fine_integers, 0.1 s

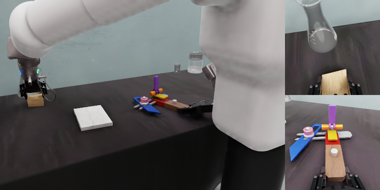R 352 -70 13, 90 28 -34, 30 -96 0, 42. L 693 400 31, 64 -7 -76, -10 -99 0, 55. Camera -321 454 366, 83 -44 -34, -46 -89 0
35168,-7043,1294,-24116,-3637,-16908,4177,69335,39979,3123,29094,-1511,10692,5483

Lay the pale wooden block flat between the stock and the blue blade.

35174,-7053,1298,-24121,-3633,-16918,0,69410,40004,3419,29073,-1500,10732,1409
